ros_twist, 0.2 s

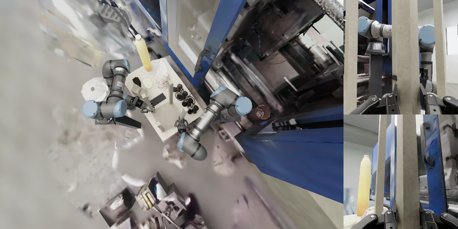R -12 -116 958, 94 4 33, 4 -100 0, 34. L 61 142 974, -44 -87 21, -89 45 1, 36. Camera -197 -26 2188, 17 0 -99, -2 -100 0

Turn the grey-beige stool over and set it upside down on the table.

right_twist: {linear: {x: 0.000, y: 0.000, z: -0.008}, angular: {x: 0.00, y: 0.00, z: 0.00}}
right_gripper: {position: 0.000}
left_twist: {linear: {x: 0.000, y: 0.000, z: -0.008}, angular: {x: 0.00, y: 0.00, z: 0.00}}
left_gripper: {position: 0.000}
